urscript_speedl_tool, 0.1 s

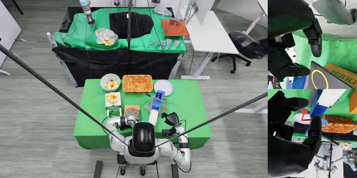R 241 1054 380, -25 91 34, -55 -42 72, 27, tips -3 70 125, 2 104 125, -40 49 63. L 33 1156 378, 4 61 79, -10 -79 61, 30, tips -13 -68 123, -13 -107 122, -51 -47 58. Camera 1265, 1 85 53, 100 -1 0

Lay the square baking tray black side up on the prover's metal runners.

speedl(in_tool([0.000, 0.000, 0.000, 0.00, 0.00, 0.00]), a=5) # right
rq_move(169) # right
set_thumb([0.000, 0.000, 0.000]) # right
set_index([0.000, 0.000, 0.000]) # right
set_middle([0.000, 0.000, 0.000]) # right
speedl(in_tool([0.035, -0.003, 0.027, -0.12, -0.10, 0.35]), a=5) # left
rq_move(154) # left
set_thumb([0.000, 0.000, 0.000]) # left
set_index([0.000, 0.000, 0.000]) # left
set_middle([0.000, 0.000, 0.000]) # left
